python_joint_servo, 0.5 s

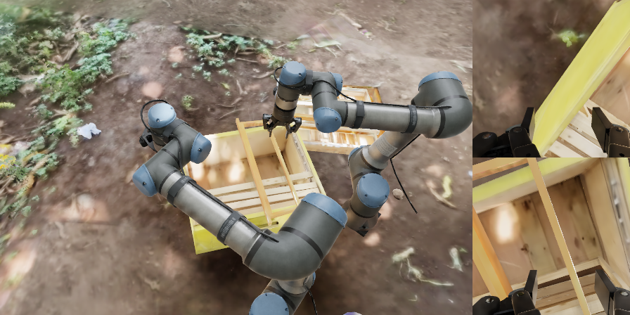R joints -50 -71 -105 -91 88 92, 372 -175 340, 7 0 -100, -79 -61 -6, 56. L joints -84 -89 -87 -89 90 4, 514 223 349, 7 0 -100, 2 -100 0, 57. Camera -124 580 1349, 42 -44 -79, -73 -69 0
right.servo_j([-0.869, -1.244, -1.825, -1.589, 1.532, 1.598])
right.gripper.move(0.056)
left.servo_j([-1.467, -1.558, -1.524, -1.557, 1.570, 0.063])
left.gripper.move(0.057)

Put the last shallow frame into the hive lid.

right.servo_j([-0.650, -1.373, -1.745, -1.543, 1.509, 1.483])
left.servo_j([-1.466, -1.557, -1.525, -1.558, 1.570, 0.063])
left.gripper.move(0.056)
